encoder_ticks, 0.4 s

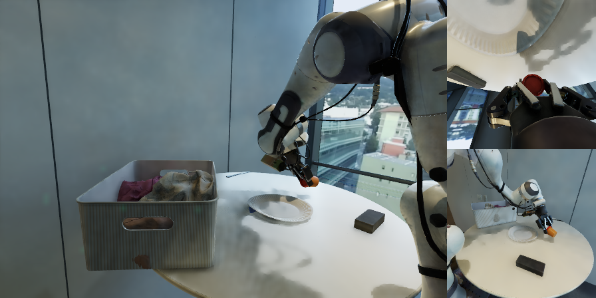R joints 44 21 -73 -120 -19 126 101, 457 -348 70, -26 -51 -82, 89 -46 0, 58. Camera 35 477 339, 74 -65 -16, -66 -75 3
2543,2284,1219,683,1829,3484,3192,58

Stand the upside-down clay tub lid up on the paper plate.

2551,2294,1217,698,1821,3460,3201,18
